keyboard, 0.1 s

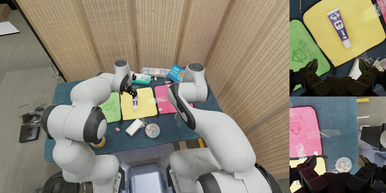R 214 846 485, -1 100 -1, 6 -1 -100, 85. L -140 957 626, 1 100 -1, 93 -1 -37, 85. Camera 1153, -2 84 54, 100 2 0

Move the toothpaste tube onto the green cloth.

L> d4 f5 w5 q2
